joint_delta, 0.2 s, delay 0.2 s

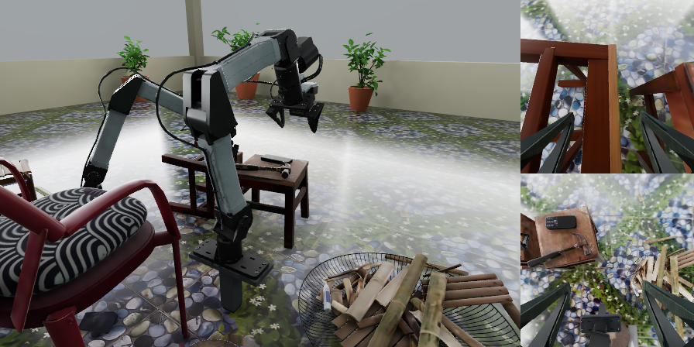R joints -13 77 98 -83 -7 -11, 275 -336 455, 48 1 -88, -1 -100 -2, 98. L joints -38 117 88 -33 -30 -37, 433 53 244, 63 14 -77, 14 -99 -7, 89. Camera -529 -705 661, 79 49 -37, 52 -85 0

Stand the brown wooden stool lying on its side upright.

L531548492578522538499
